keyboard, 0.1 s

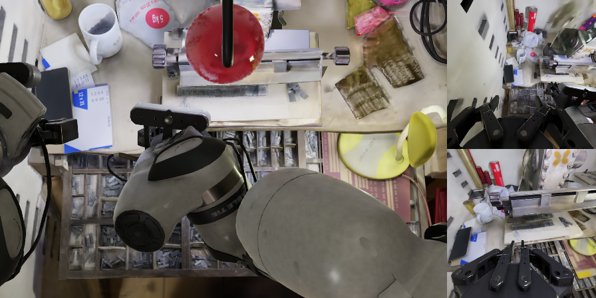R -75 960 367, 10 71 70, 99 -1 -13, 20. L -276 763 287, 2 88 47, 100 -3 3, 89. Camera 1153, 0 95 31, 100 0 0

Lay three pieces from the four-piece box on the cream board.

esc
